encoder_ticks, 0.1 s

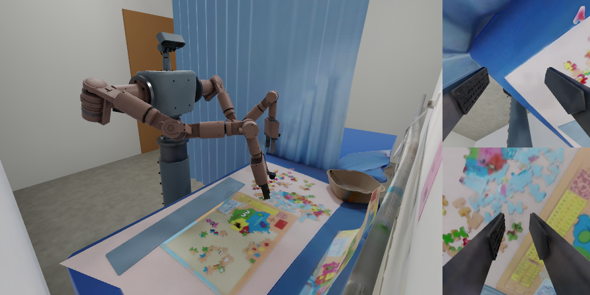R joints -28 109 57 -32 18 76 10, 586 -10 30, 27 12 -96, 39 -92 -1, 34. L joints -128 -108 85 -103 26 137 -28, 429 413 88, 2 0 -100, 66 -75 1, 82. Camera 882 -820 557, -52 78 -34, 83 56 0
1731,3287,2693,1686,2255,2917,2167,34,595,824,3012,871,2343,3610,1727,82

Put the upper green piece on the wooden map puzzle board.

1725,3285,2689,1676,2253,2921,2181,25,595,824,3012,871,2343,3610,1727,82
